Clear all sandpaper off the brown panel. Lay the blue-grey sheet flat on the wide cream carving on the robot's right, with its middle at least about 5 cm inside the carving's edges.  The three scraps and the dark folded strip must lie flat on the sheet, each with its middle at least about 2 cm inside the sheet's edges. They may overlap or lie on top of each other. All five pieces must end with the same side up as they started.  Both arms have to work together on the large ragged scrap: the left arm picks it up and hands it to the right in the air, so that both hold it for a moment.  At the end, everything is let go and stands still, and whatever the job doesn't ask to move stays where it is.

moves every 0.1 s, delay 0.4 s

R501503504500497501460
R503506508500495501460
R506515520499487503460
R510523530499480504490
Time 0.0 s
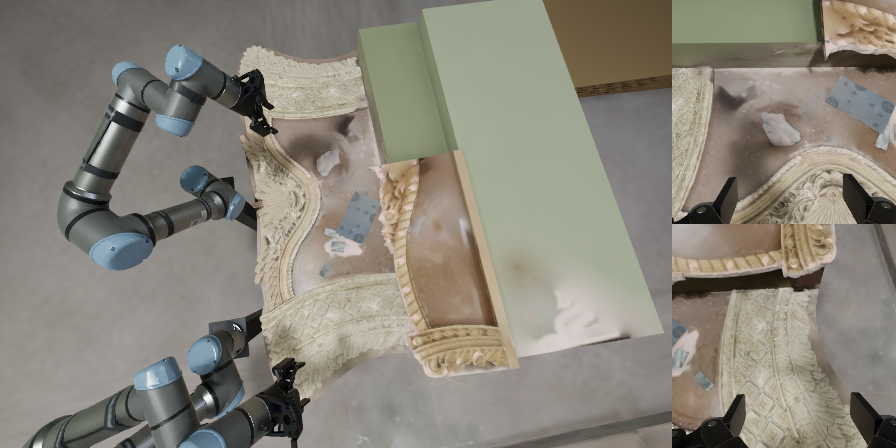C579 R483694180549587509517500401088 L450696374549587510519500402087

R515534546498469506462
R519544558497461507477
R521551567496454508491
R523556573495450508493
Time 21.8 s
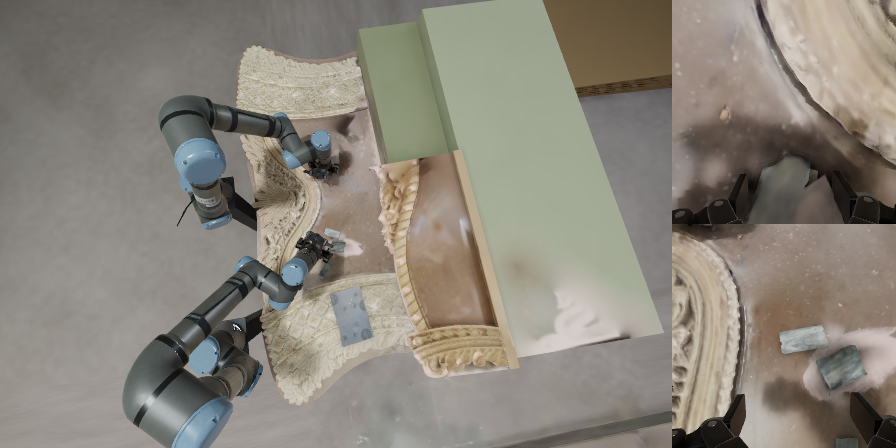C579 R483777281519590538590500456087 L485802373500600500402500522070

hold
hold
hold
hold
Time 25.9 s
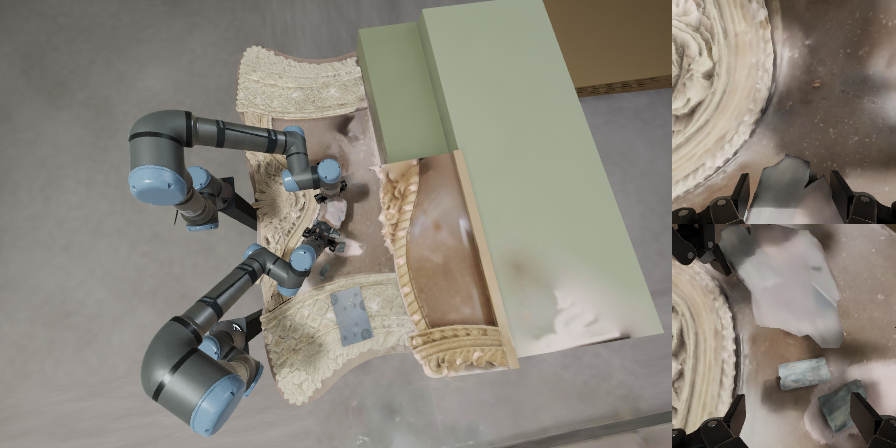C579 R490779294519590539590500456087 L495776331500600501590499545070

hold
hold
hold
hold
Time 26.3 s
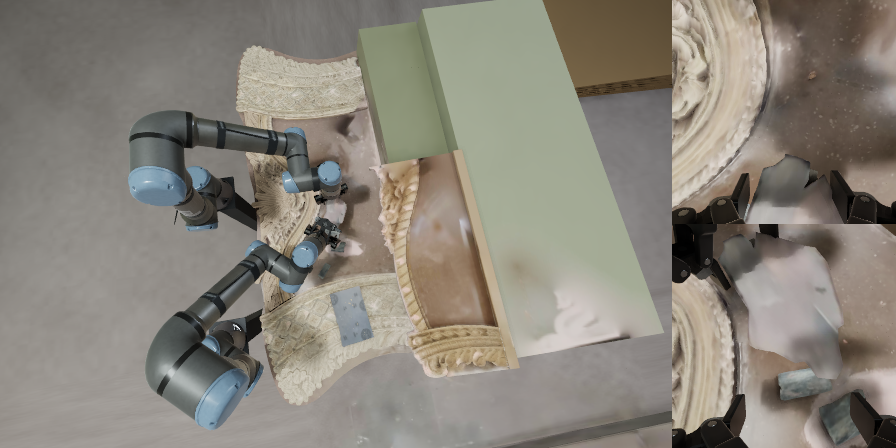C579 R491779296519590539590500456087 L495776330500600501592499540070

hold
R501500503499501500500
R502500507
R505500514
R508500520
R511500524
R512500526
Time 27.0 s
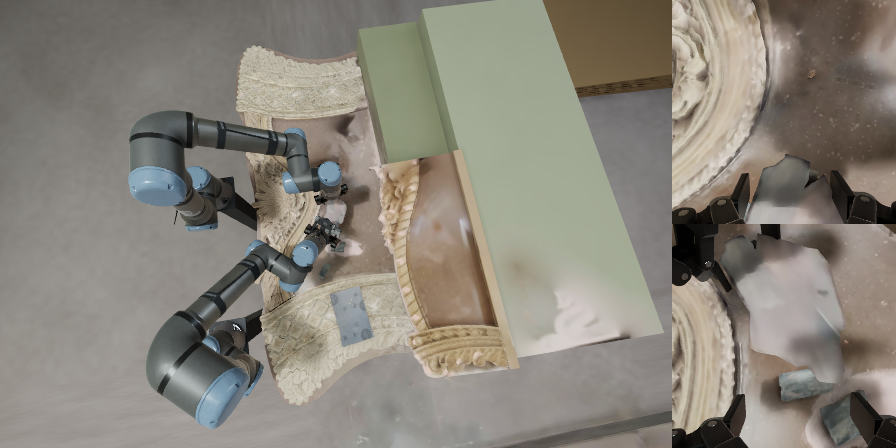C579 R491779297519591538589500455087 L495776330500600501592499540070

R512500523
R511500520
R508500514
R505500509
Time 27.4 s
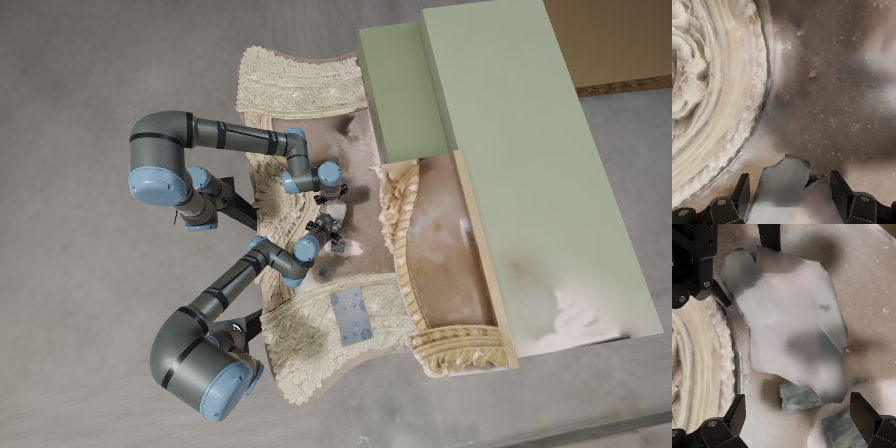C579 R492779301519591537589500455087 L495776330500600501592499540070

R503500505500501500460
R501500503500501500460
R500500501500501500460
hold
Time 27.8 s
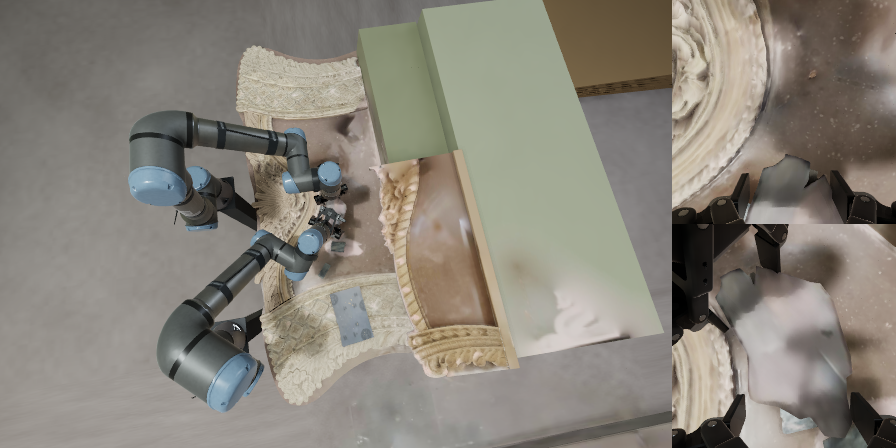C579 R495779306519591537589500455087 L495776330500600501592499540070

R499500500500500500460
R499500500500500500460
R499500499500500500460
hold
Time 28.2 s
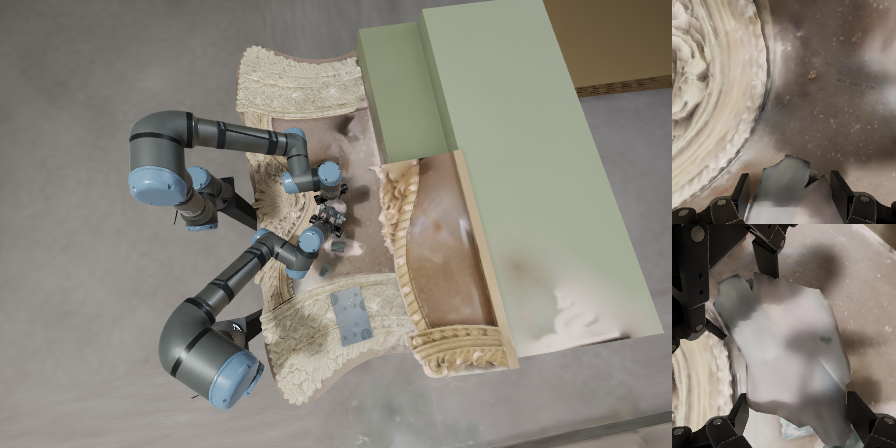C579 R495779306519591537589500454083 L495776330500600501592499540070

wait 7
L501499499500500500514
L501499499500500500514
L501499499500500500514
L501499499500500500514
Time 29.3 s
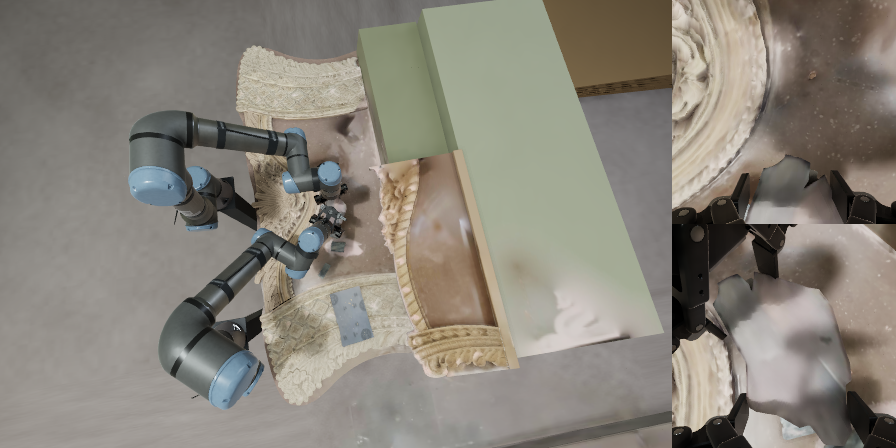C579 R495779306520591537589500454083 L495776330500600501592499540070

L501500500500500500511
L500500500
hold
hold
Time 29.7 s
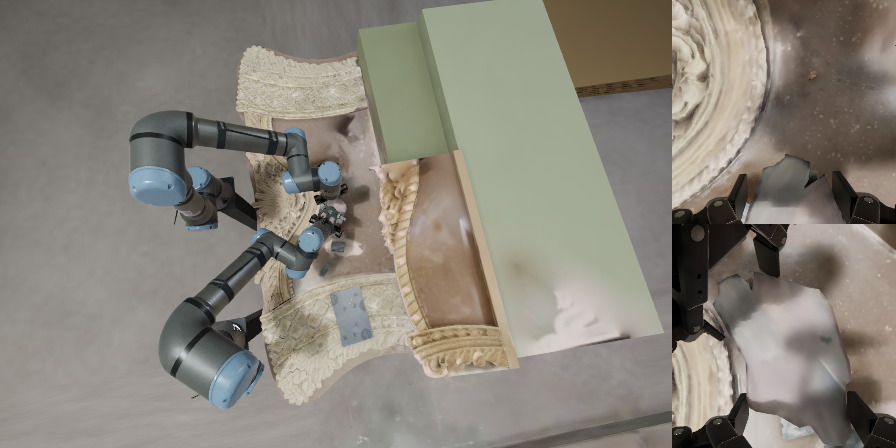C579 R495779306520591537589500454083 L495776330500600501592499540084

hold
hold
hold
hold
R498500496 L498497503
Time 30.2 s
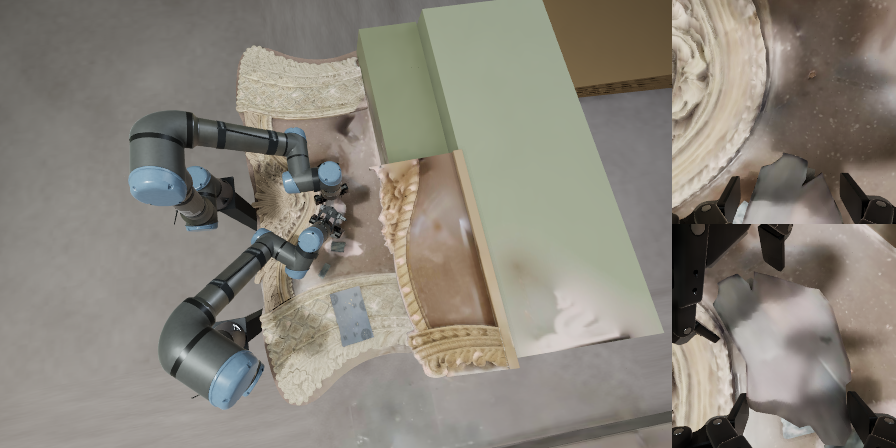C579 R495779306519591537589500454083 L495776330500600501592500540084

R496500491 L497494507
R491500475 L492484517
R486501461500501500490 L488475527
R493502441500509500490 L480465543
R500503425499517500490 L473458555
R510504411499525501490 L467453566
R517505401498530501490 L462451573
R521505396498533502490 L460450576
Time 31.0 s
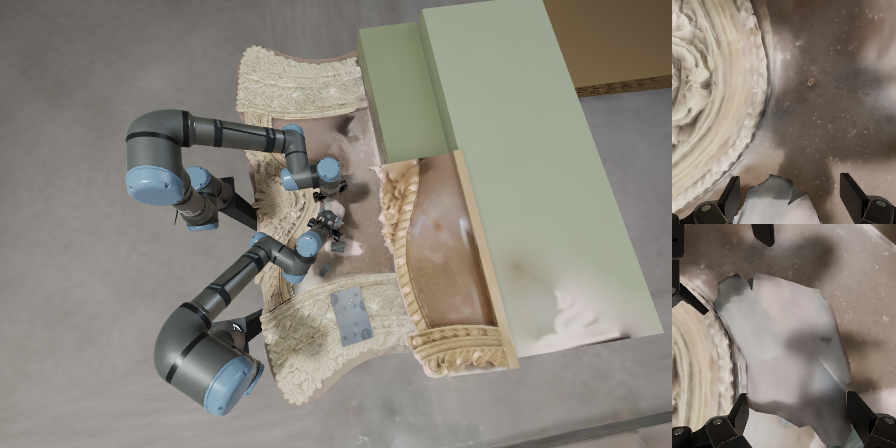C579 R492779297520591537588500452083 L492771336500600501592500540084

R523506392498534502490 L459450577
R523506391498535502490 L463455570
R523506390498535502490 L467459563
R523506389499536502490 L475468549
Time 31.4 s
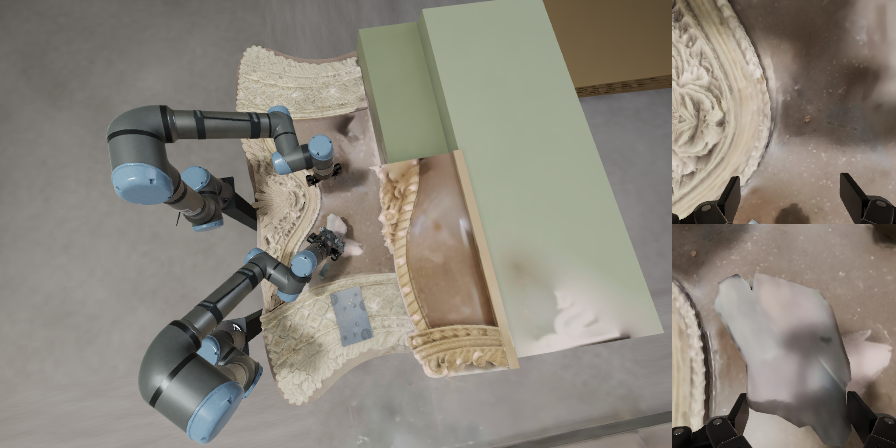C579 R495780278526591531577500436083 L485760351500600501592500540084

R523506389499536502490 L481476537
R523506389499536502490 L488484524
R523507389499536503490 L493490514
R523507389499536503490 L496494507
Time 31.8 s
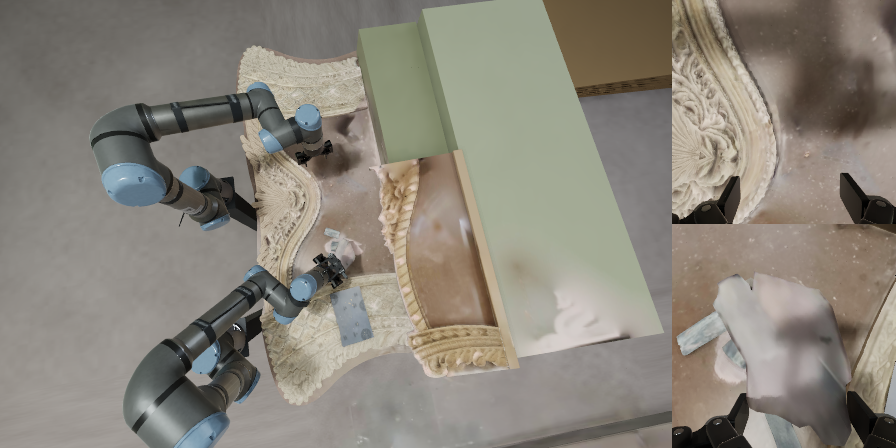C579 R501781252532592522556500417083 L477750367500600500592500540084

R522507390499536503490 L498496504
R521507397499533503490 L499497502
R519507404500531502490 L500498501
R515516423500524502490
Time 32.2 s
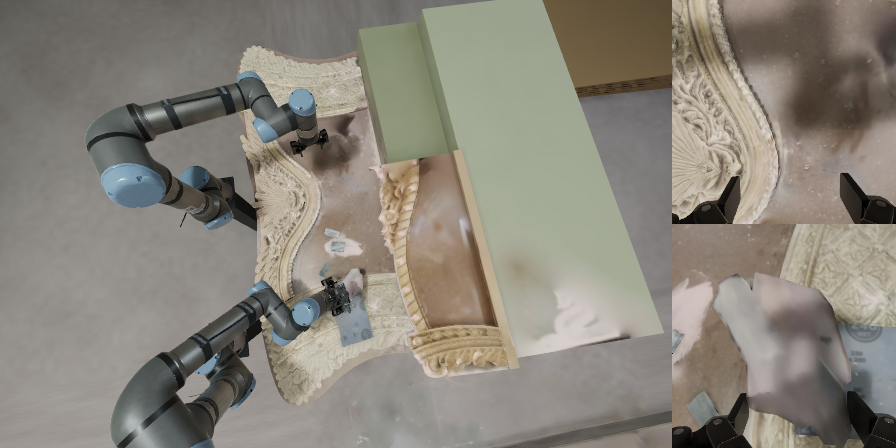C579 R508783222536593509525500403083 L474747373500600500592500540084

R512526440500518501490
R508536461500511501490
R504543477500507501490
R502539487500504501490
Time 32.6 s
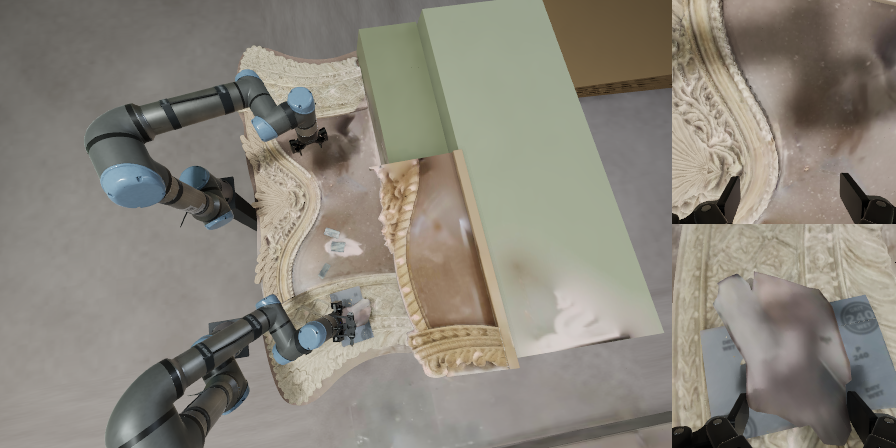C579 R512785199535594500500500400083 L474746373500600500592500540084

R501533493
R500523497
R500515498
R500509499499500500514
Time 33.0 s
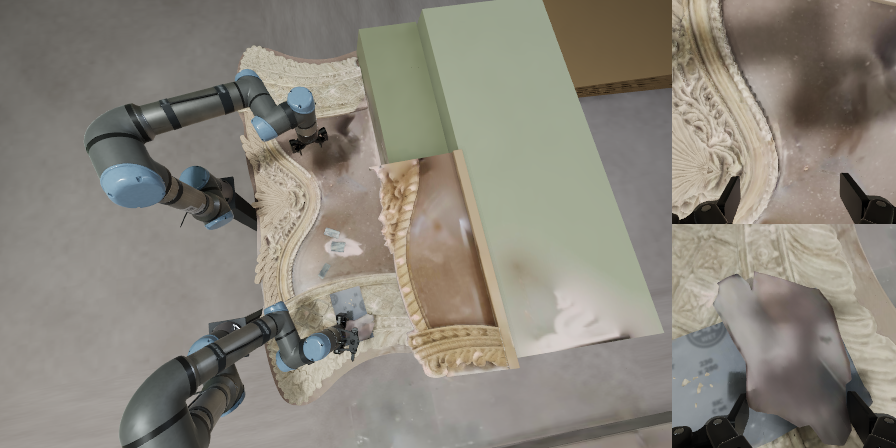C579 R514792192534594498493500400083 L474746373500600501592500540084

R500505499499500500505
R499503499499500500505
R500502499500500500505
R499502500500500500505
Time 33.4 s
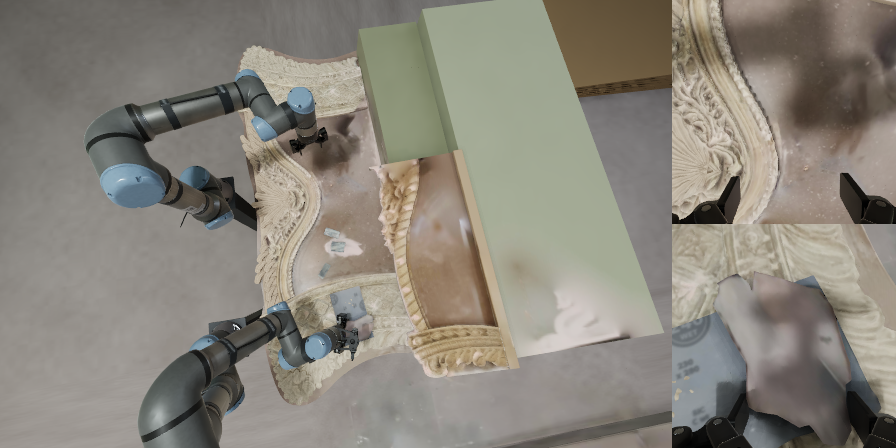C579 R514797192534594498492500400083 L474746373500600501592499540084

hold
hold
hold
hold
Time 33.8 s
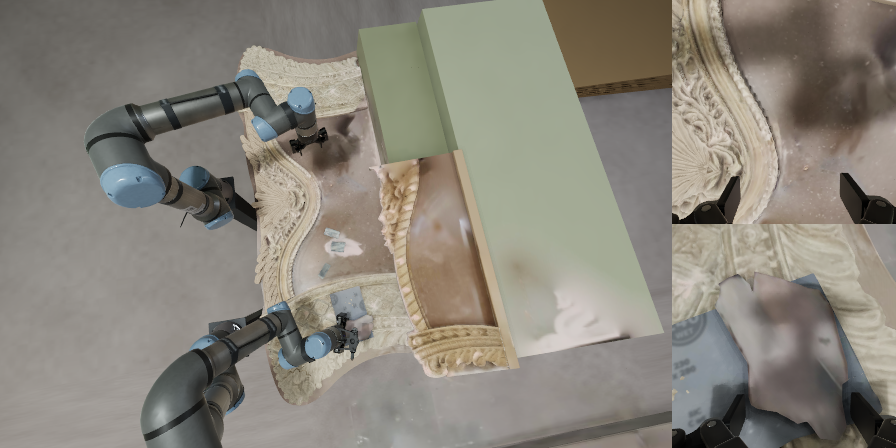C579 R514798192534594497492500400087 L474746373500600501592499540084

hold
hold
hold
hold
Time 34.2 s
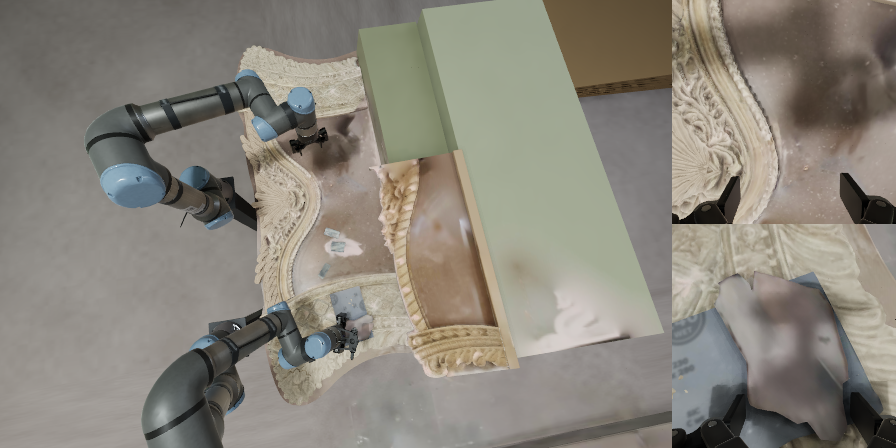C579 R514798192534594497492500400087 L474746373500600501592499540084

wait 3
R499494500
R497489500
R494480506500496501460
R492472512500492502460
R489470527500483505460
R487469540499476508490
R481478556498467510463
R476486568498461512478
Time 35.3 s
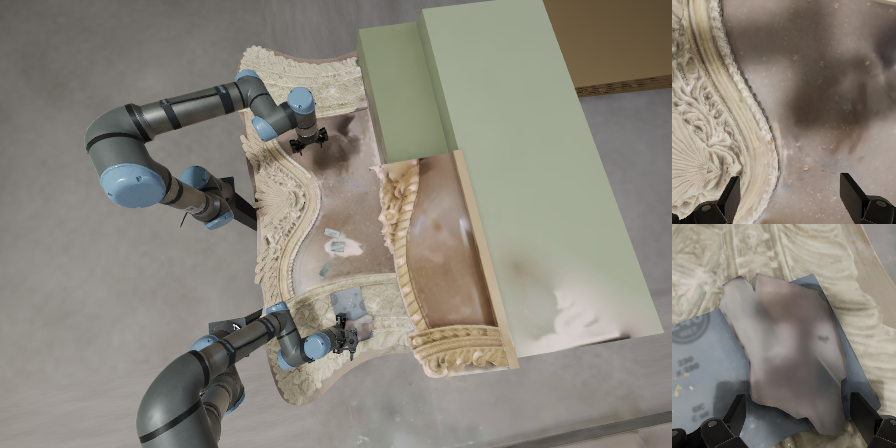C579 R513795192534594498493500400087 L474746373500600501592500540084

R470494578496455513492
R466499584495451514494
R464502588493449514500
R462503590492448514500
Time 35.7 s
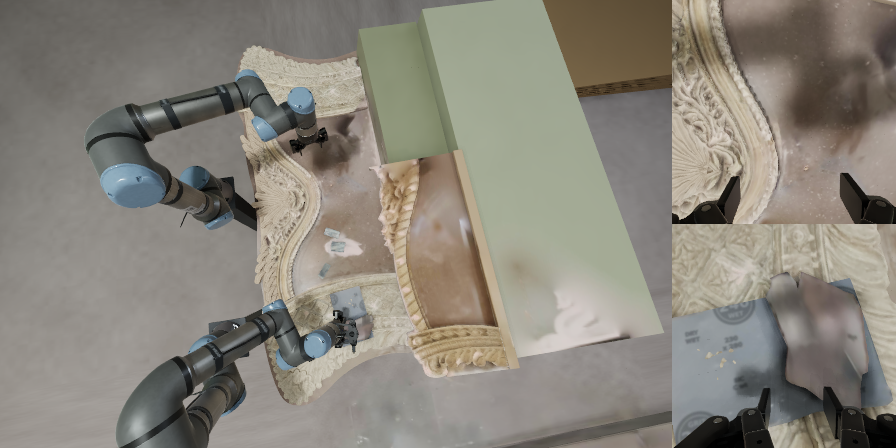C579 R508788205526597504519499402046 L474746373500600500592500540084

R462506590490448513500
R463508589489448512500
R467517578491459509500
R471525568493470507500
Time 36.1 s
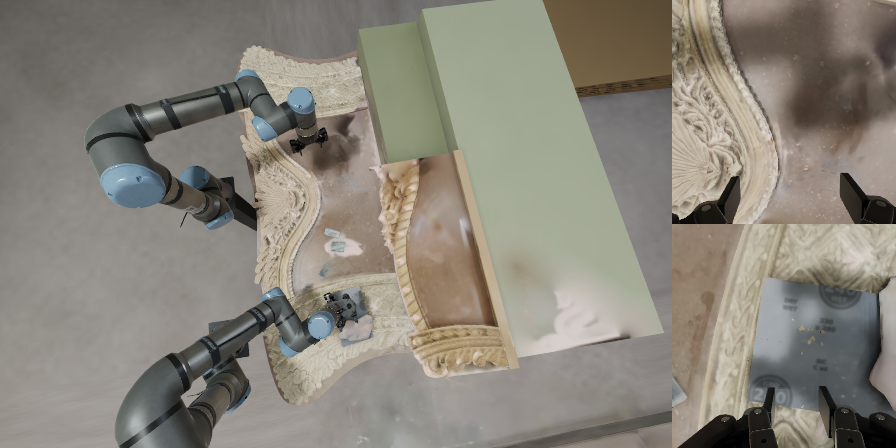C579 R500788226512599507557499418041 L474746373500600500592500540084

R479527551495481504500
R485527536497489502500
R491520522498494501500
R495513513
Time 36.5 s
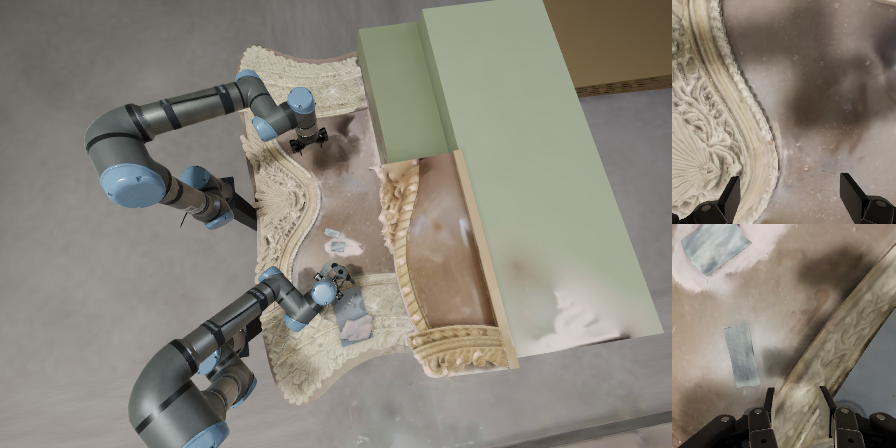C579 R493791243502600502581500442041 L474746373500600500592500540084

R498507507
R499504503
R500502502
hold
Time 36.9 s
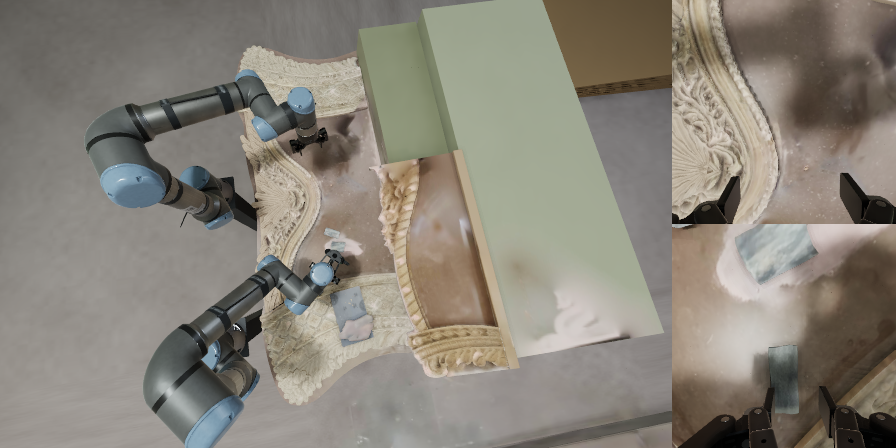C579 R489797252500600500586500449041 L474746373500600500592500540084

hold
hold
hold
hold
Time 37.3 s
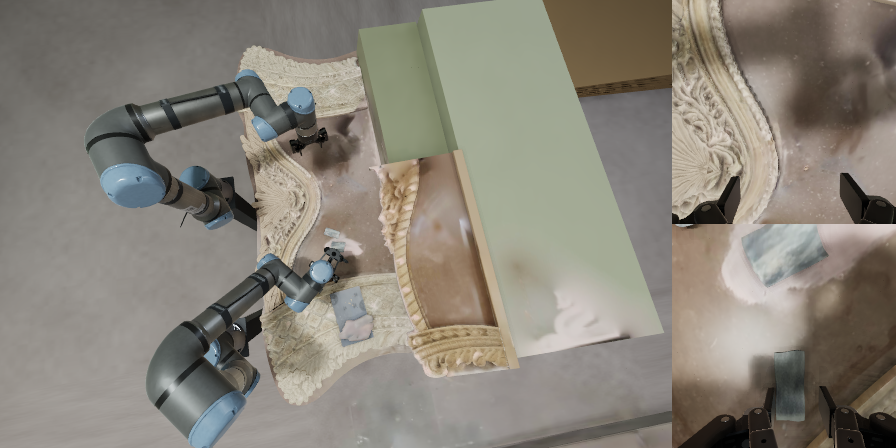C579 R489798253500600500587500450041 L474746373500600500592500540084

R500500500
R499501500
R499502501
R498503501
R498503502
R497503502
R498503501
R498503501
R498504500
R499504500
R499504500500499500500
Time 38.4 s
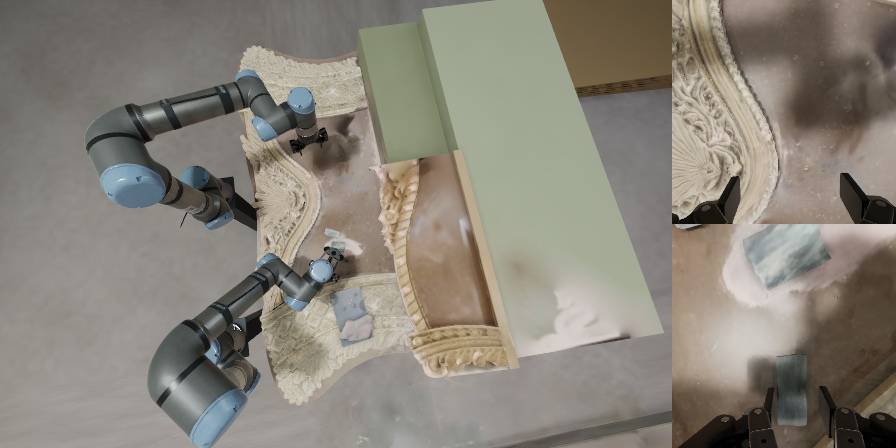C579 R489798253500600500587500450041 L474746373500600500592500540084

R499505500
R499505500
R498504500
R499504499
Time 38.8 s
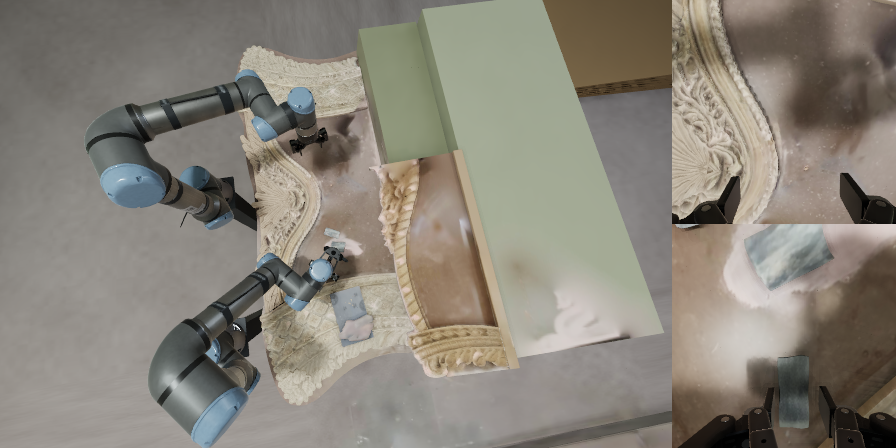C579 R489799254500600500587500450041 L474746373500600500592500540084

R499504499
R499505499
R499504499
R499504499
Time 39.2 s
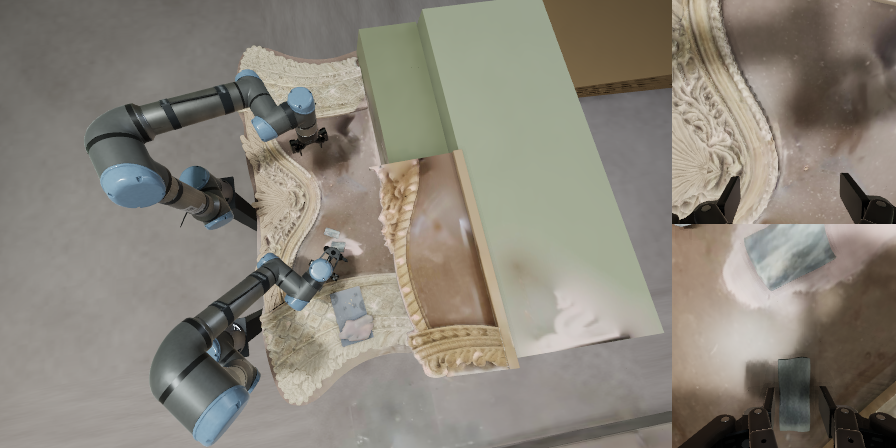C579 R488800254500600500587500450041 L474746373500600500592500540084

R499504499
R499504499
R499504499
R499505499
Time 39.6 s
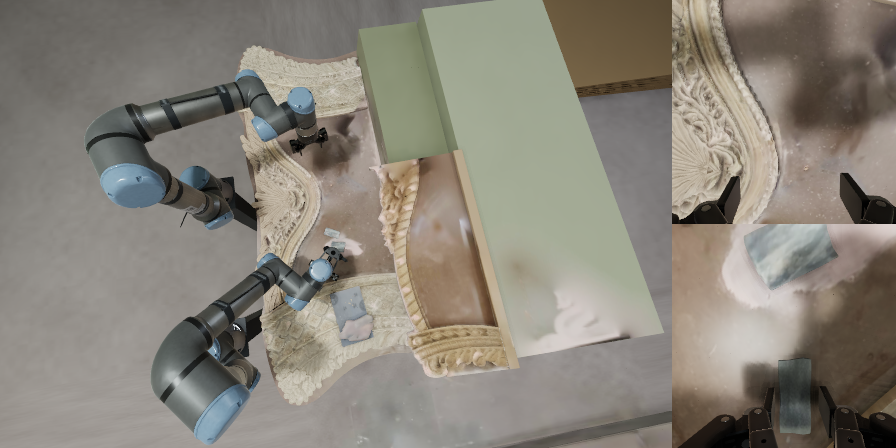C579 R488801254500600500587500450041 L474746373500600500592500540084

R499505499
R500500500
hold
R500499500
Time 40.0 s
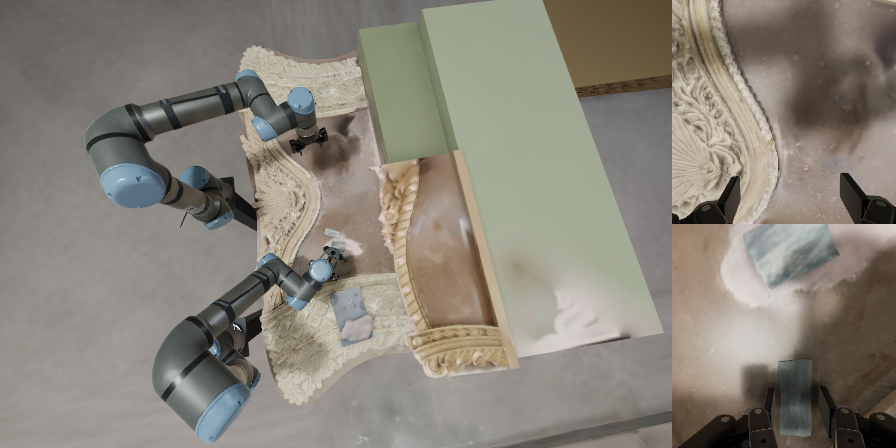C579 R488801254501600500587500450041 L474746373500600500592500540084

hold
R500499500500500500460
R500500500500500500460
R499500500500500500460
hold
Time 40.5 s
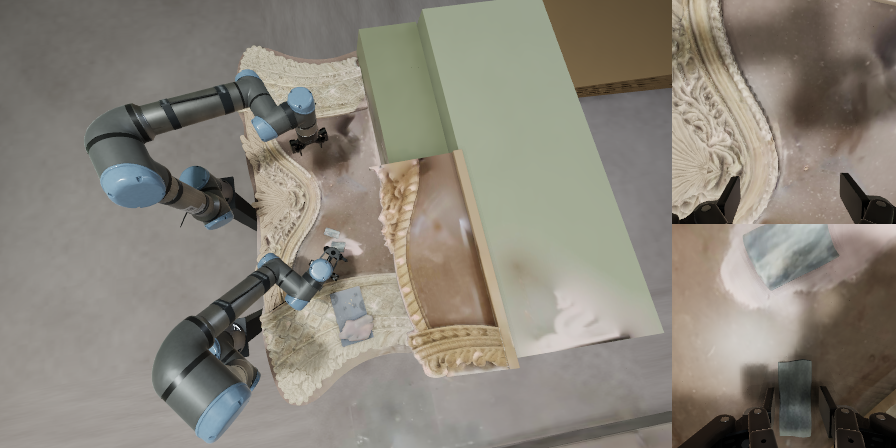C579 R489801254500600500587500450041 L474746373500600500592500540084

R499499499500500500468
R499498499500500500473
R499498499500500500473
R499498499500500500473
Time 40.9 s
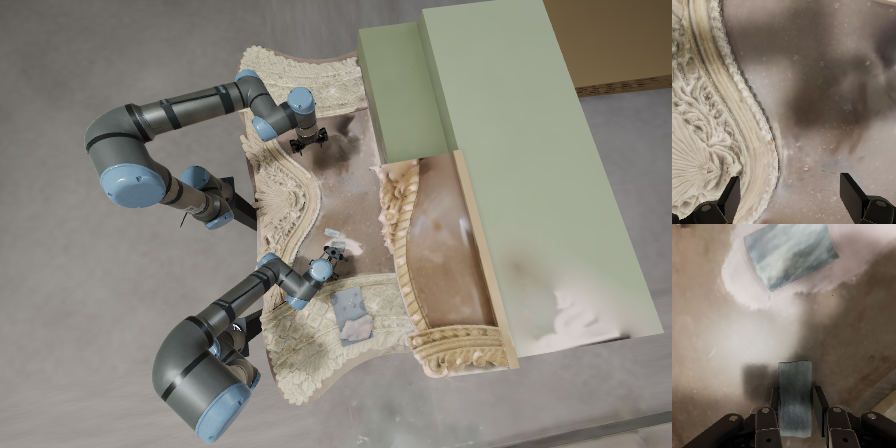C579 R489801254500600500587500450027 L474746373500600500592500540084

hold
hold
hold
hold
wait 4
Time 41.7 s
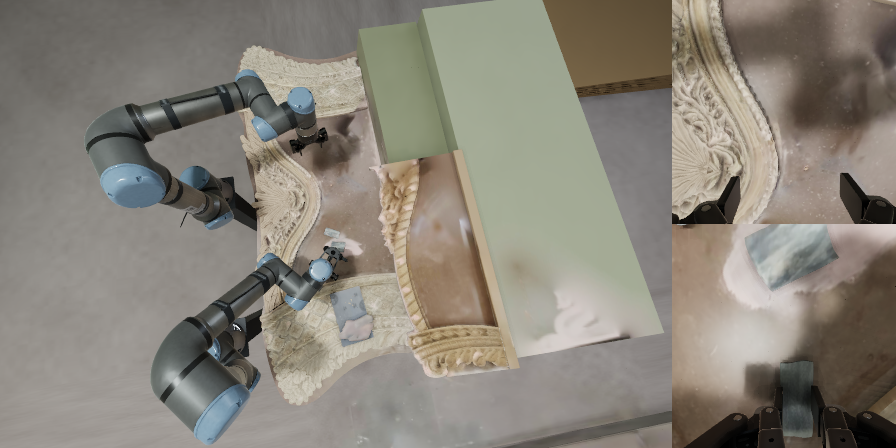C579 R488800254500600500587500450027 L474746373500600500592500540084

R500495500
R500489500
R502475496500506500490
R505463492500512500490
R511462481500520500490
R516464471500526500490
R525473456500534500490
R532481443501540500490
R537487434501545500490
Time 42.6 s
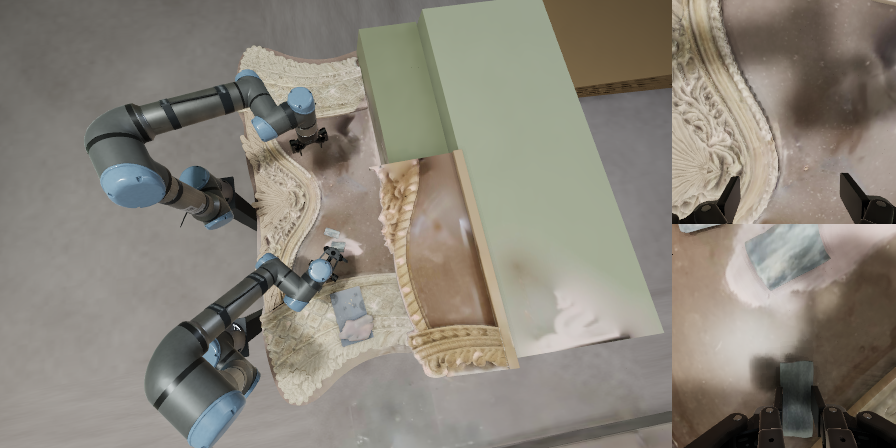C579 R489794253500600500584500445027 L474746373500600500592500540084

R539491429501547500490
R535498436501542500490
R531503443500535500490
R523516458500524500490
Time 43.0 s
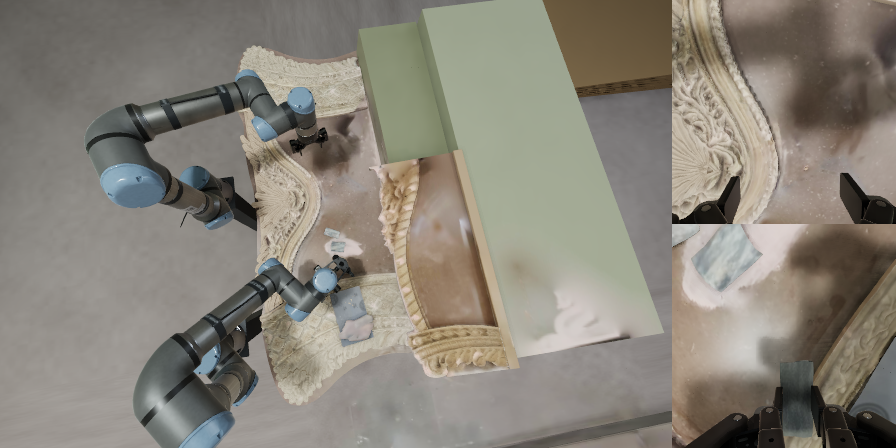C579 R495788242500600500565500424027 L474746373500600500592500540084

R517528470500515500490
R511530482500508500490
R506529489500504500490
R503521494
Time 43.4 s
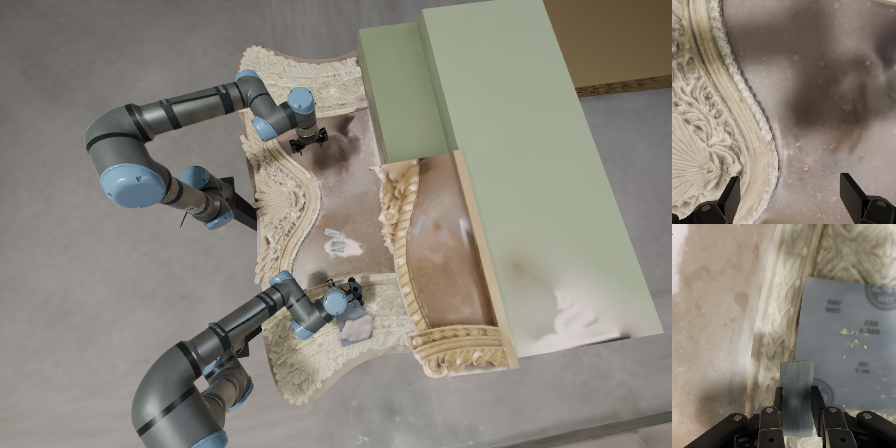C579 R503788227500600500536500407027 L474746373500600500592500540084

R502514497
R501508498500501500514
R501504499500501500513
R500502499500501500513
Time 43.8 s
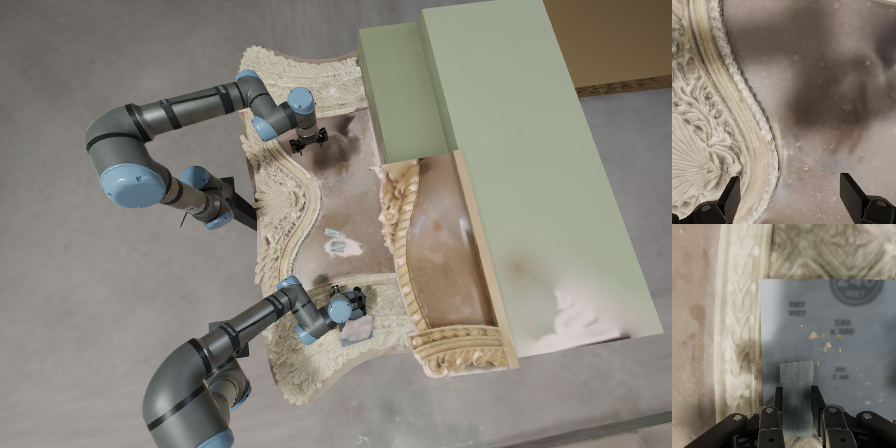C579 R505794222500600500530500405027 L474746373500600500592500540084

R500502499500500500513
R500501499500500500513
hold
hold
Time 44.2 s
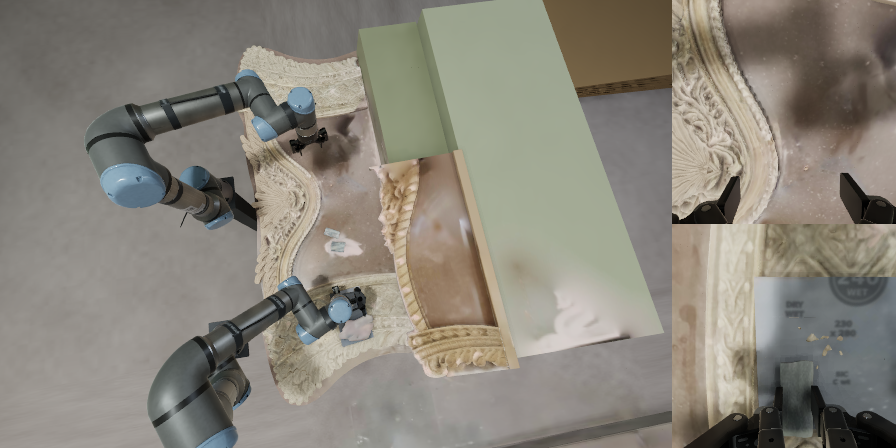C579 R505796222500600500529500404027 L474746373500600500592500540084

hold
hold
hold
hold
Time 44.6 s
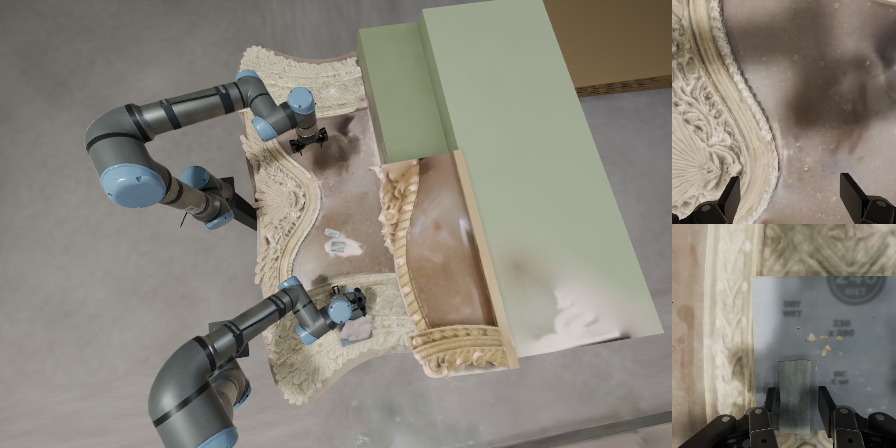C579 R505796222500600500529500404040 L474746373500600501592500540084

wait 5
R500494500
R500489500
R500481508500502500509
R499475516500504500509
R496474536500509500509
R493475554500513500509
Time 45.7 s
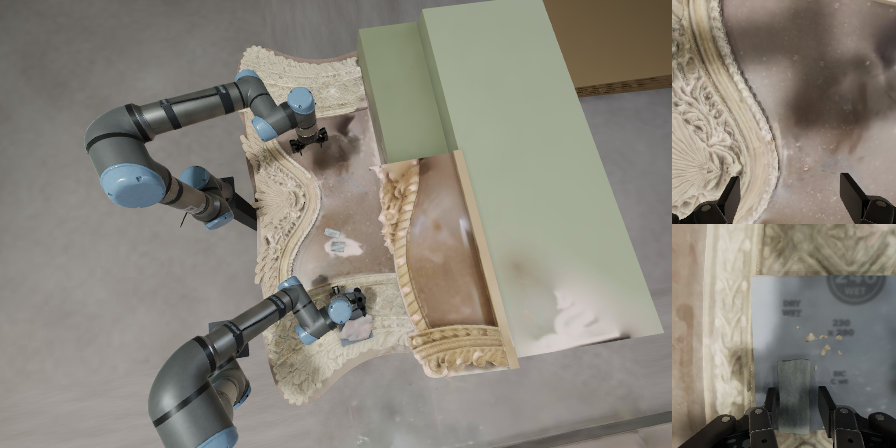C579 R505796222500600500529500404040 L474746373500600501592500540084

R489482575500518500500
R487489590500521500500
R485495601500524500500
R484500606500525500500
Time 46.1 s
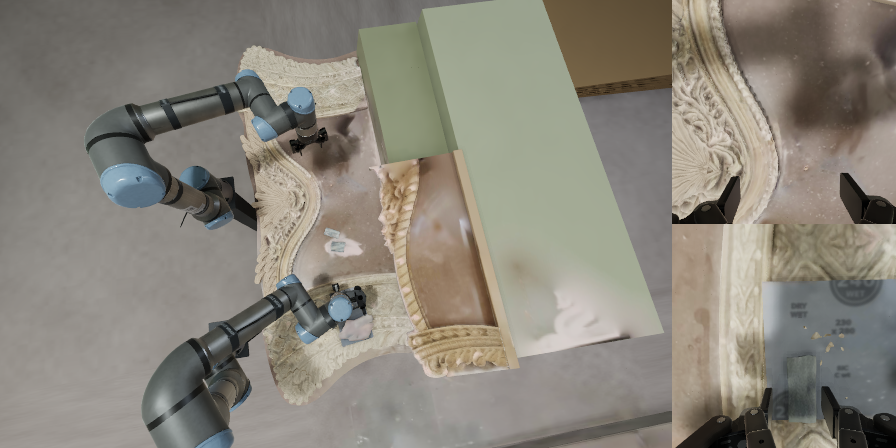C579 R505790227500600500525500403049 L474746373500600501592500540084

R483502609500526500500
R483503611500526500500
R483506610500526500500
R483508609500526500500
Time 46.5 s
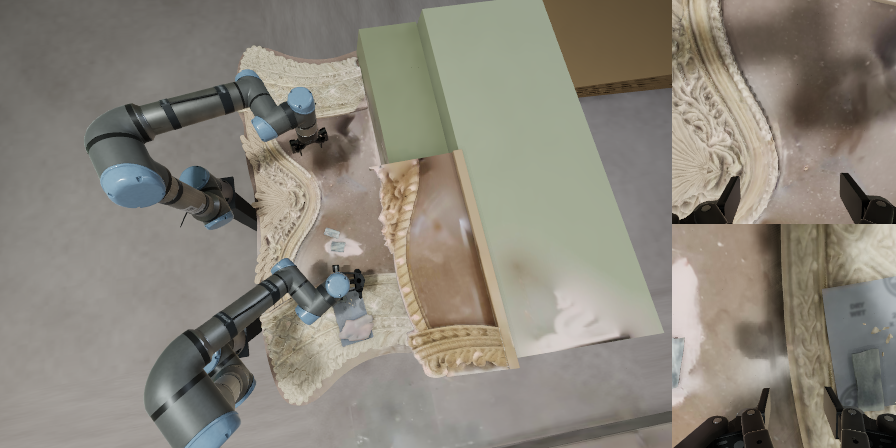C579 R502788249500600500507500400049 L474746373500600501592500540084

R485517596500520500500
R486525584500515500500
R490527562500509500500
R492526544500505500500
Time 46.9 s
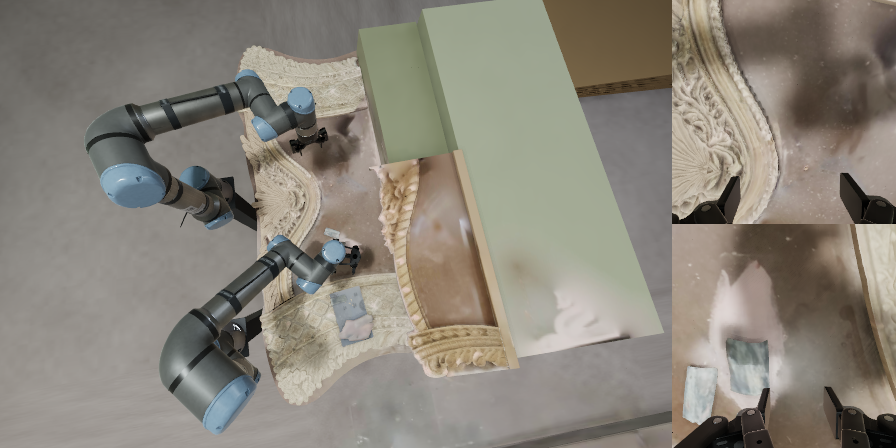C579 R498788275500600500486500401049 L474746373500600501592500540084

R496519528
R497512516
R499507509
R499504505
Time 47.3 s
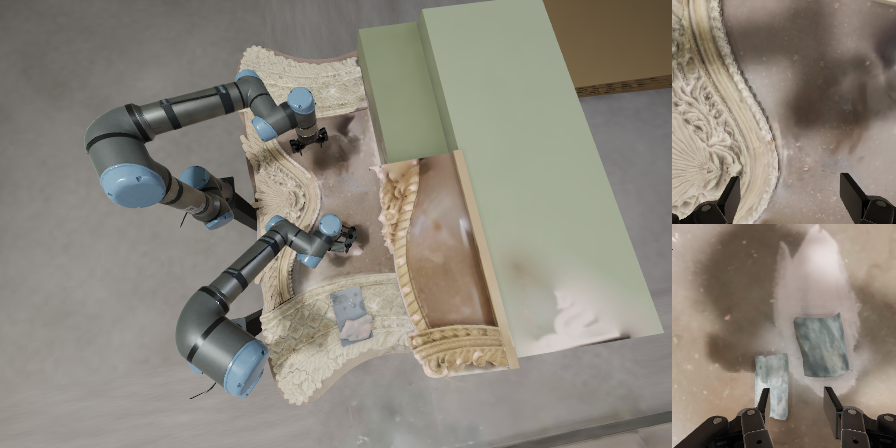C579 R495794294500600500474500403049 L474746373500600501592500540084

R500502503
R500501502
hold
hold
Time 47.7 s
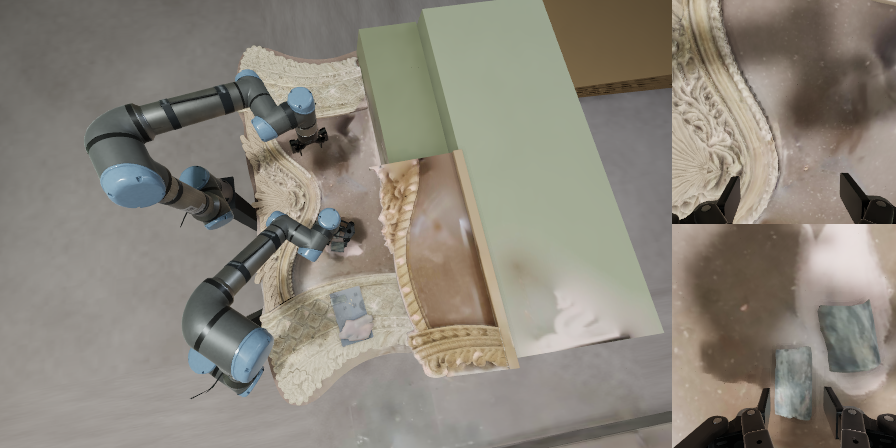C579 R494796297500600500473500404049 L474746373500600501592500540084

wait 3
R500501499
R500502499
R499503499500501500500
R499504499
R499505499
R499505500
R499505500500501501500
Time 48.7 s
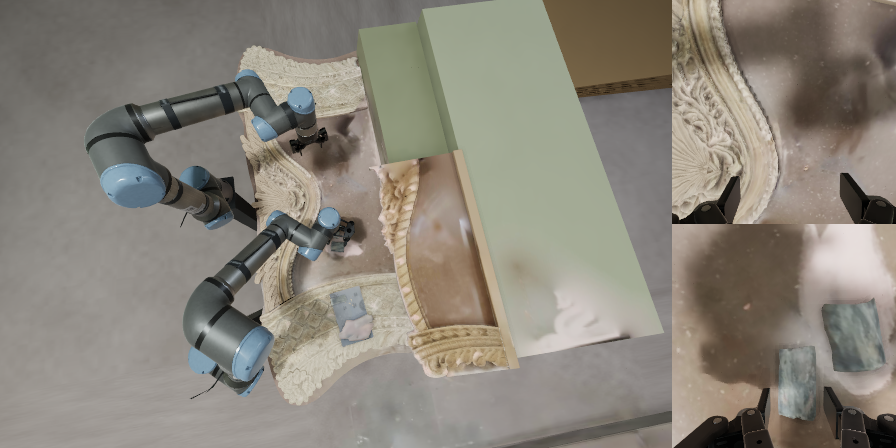C579 R494797298500600500473500404049 L474746373500600501592500540084

R499505500
R499505499
R499504500500502500500
R499504499
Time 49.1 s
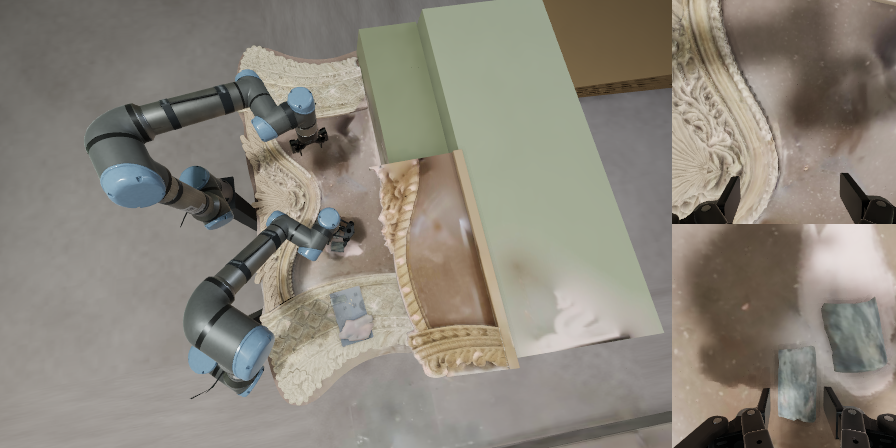C579 R494798298500600500472500404049 L474746373500600501592500540084

R499504499
R499504499
R499504499
R499504499
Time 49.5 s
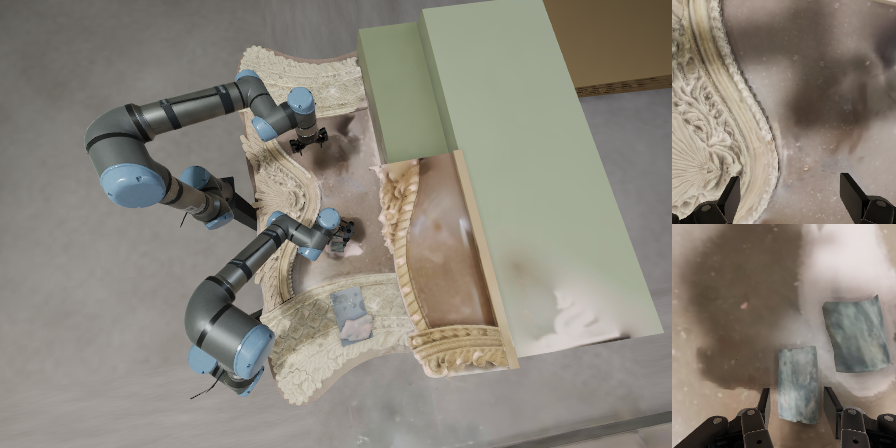C579 R494799298500600500471500404049 L474746373500600501592500540084

R499505499
R499505499
R500504499
R500504500
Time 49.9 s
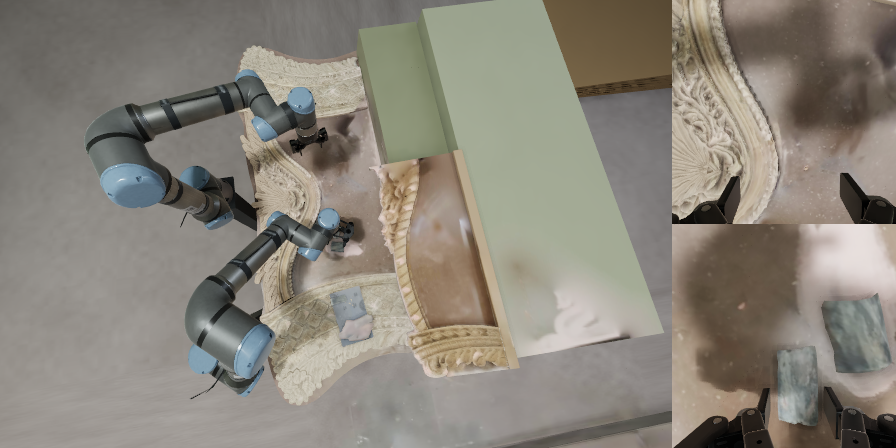C579 R494799298500600500471500404049 L474746373500600501592500540084

R500504500
R500504500
R500504499
R500504499
